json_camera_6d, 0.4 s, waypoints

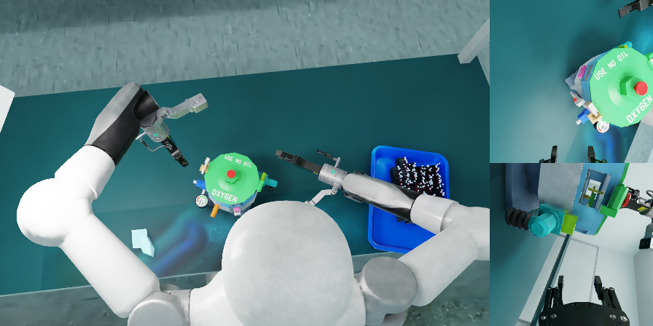R 121 -24 1192, -88 -37 29, -25 -16 -96, 49. L -199 -19 1145, 27 47 84, 51 68 -54, 49. Camera 1260, -1 -36 -93
{"right": {"position": [0.121, -0.024, 1.192], "rotation": [-0.404, 0.914, -0.047, -0.248, -0.158, -0.956], "gripper": 0.049}, "left": {"position": [-0.199, -0.019, 1.145], "rotation": [0.818, -0.573, 0.054, 0.508, 0.675, -0.535], "gripper": 0.049}}

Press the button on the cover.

{"right": {"position": [0.121, -0.024, 1.192], "rotation": [-0.405, 0.913, -0.046, -0.248, -0.158, -0.956], "gripper": 0.050}, "left": {"position": [-0.214, -0.014, 1.172], "rotation": [0.805, -0.592, 0.044, 0.510, 0.652, -0.562], "gripper": 0.049}}
